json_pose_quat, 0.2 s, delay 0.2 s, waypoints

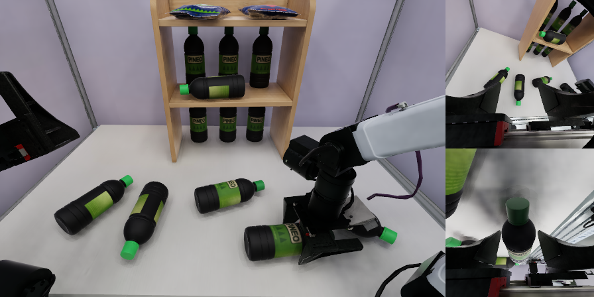R 165 -156 28, 0 1 -100, -99 -14 0, 87. L 159 282 282, 98 -5 -21, 2 -94 35, 87. Camera -137 7 459, 84 0 -54, 0 -100 1
{"right": {"position": [0.165, -0.156, 0.028], "rotation": [0.003, -0.753, 0.657, 0.003], "gripper": 0.087}, "left": {"position": [0.159, 0.282, 0.282], "rotation": [0.132, 0.768, 0.121, 0.615], "gripper": 0.087}}

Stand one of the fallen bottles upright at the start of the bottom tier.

{"right": {"position": [0.165, -0.155, 0.029], "rotation": [0.009, -0.753, 0.657, 0.008], "gripper": 0.024}, "left": {"position": [0.159, 0.283, 0.282]}}
